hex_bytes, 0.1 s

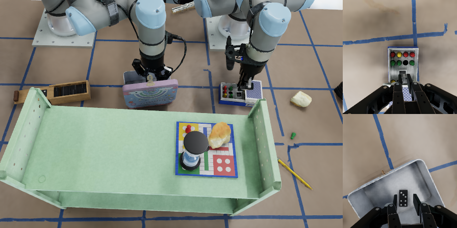R -33 739 548, 0 100 0, 96 0 -27, 36. L 286 738 536, 0 100 0, 6 0 100, 15. Camera 807, 4 87 49, 100 -5 0

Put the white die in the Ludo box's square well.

8008008008008008009558008008008207E3805FEB
